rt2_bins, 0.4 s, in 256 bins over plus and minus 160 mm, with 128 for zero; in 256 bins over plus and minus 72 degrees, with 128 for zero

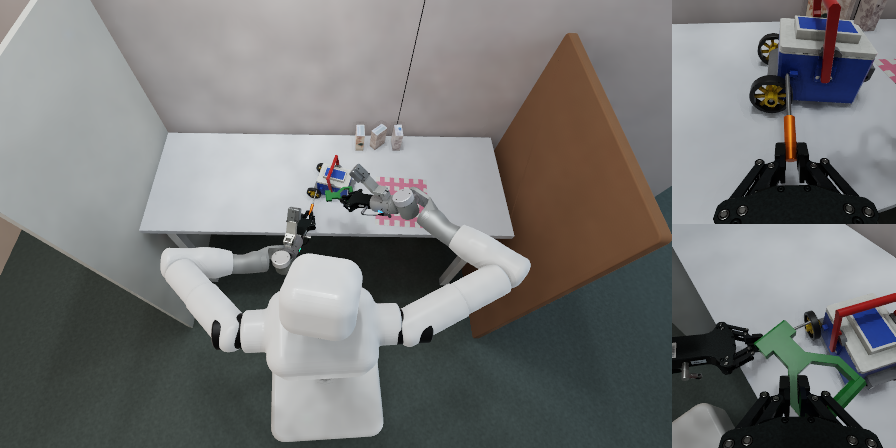R 469 -76 187, 44 70 -57, 82 -57 -6, 8. L 485 47 61, 90 -32 -29, -31 -95 8, 11. Camera -180 -25 1245, 46 -2 -89, -3 -100 1

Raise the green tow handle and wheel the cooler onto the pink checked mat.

0 140 97 115 131 129 114 255 112 94 129 132 132 125 255
